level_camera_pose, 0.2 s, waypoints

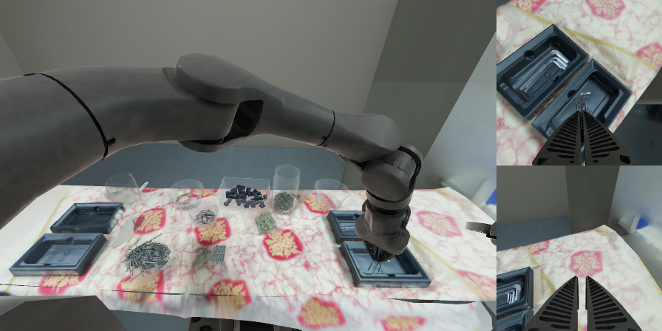R 594 420 352, 28 65 71, 93 0 -36, 12. L 355 508 326, 32 94 11, 66 -13 -74, 1. Base. Camera 557, 0 54 84, 100 0 0
R649605338528565571593500464012 L589627332532594511566487426001 B500500500

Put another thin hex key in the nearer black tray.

R649605338528565571593500464013 L590631331532594512565487426016
